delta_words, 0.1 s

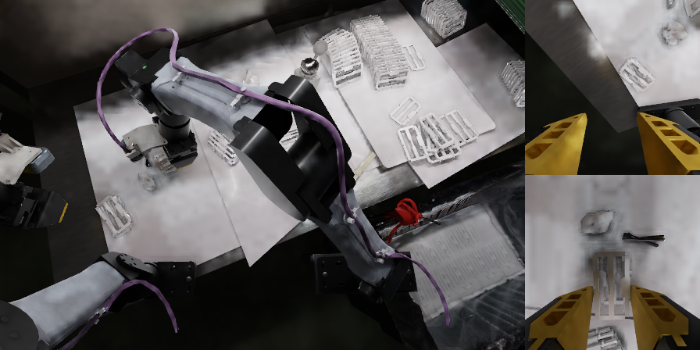R -205 528 215, -30 94 -17, -52 -1 85, 43. L -404 440 70, 0 100 -1, 99 0 -15, 60. Camera 573, 0 96 29, 100 0 0

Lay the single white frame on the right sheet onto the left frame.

R down 22 near 1 cw 1 tipright 1 close 5 L right 0 tipaway 0
